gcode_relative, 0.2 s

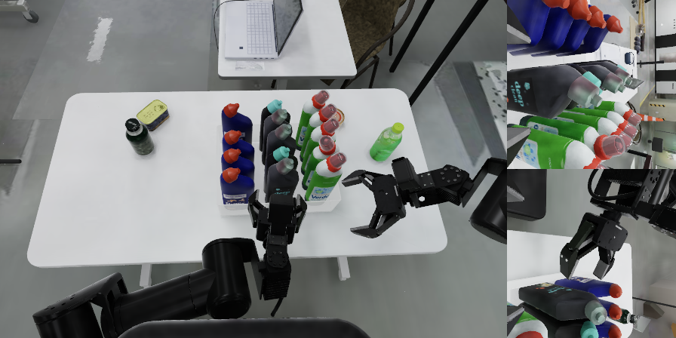R 388 -225 214, 0 84 -55, 100 1 1, 104. L 434 -86 181, 90 -13 -42, -14 -99 0, 89. Camera 146 -7 851, 47 -3 -88, -2 -100 2

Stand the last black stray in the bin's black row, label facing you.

T1 G91 G1 X0.0 Y0.0 Z0.0 A0.0 B0.0 C0.0 S103.5
T2 G91 G1 X-11.7 Y14.7 Z4.7 A0.0 B0.0 C0.0 S88.7
